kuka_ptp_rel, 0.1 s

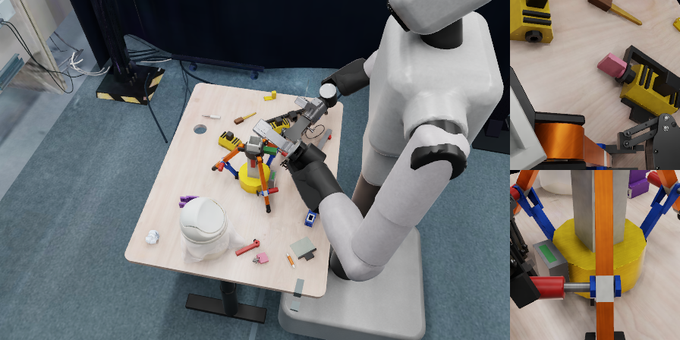R joints -15 38 -21 -64 22 -35 43, 294 -192 48, 51 79 -36, 84 -55 -2, 12. L joints -12 16 65 -94 -70 37 31, 263 -135 85, 20 -58 -79, -47 -76 45, 14. Camera 214 696 1121, 11 -59 -80, -98 -19 0

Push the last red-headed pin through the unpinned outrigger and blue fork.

R: PTP_REL {A1 0.03, A2 -0.02, A3 0.01, A4 0.06, A5 0.02, A6 -0.02, A7 0.08}
R: GRIP(0.0)
L: PTP_REL {A1 0.28, A2 0.23, A3 0.10, A4 -0.35, A5 0.11, A6 -0.19, A7 0.11}
L: GRIP(0.0)
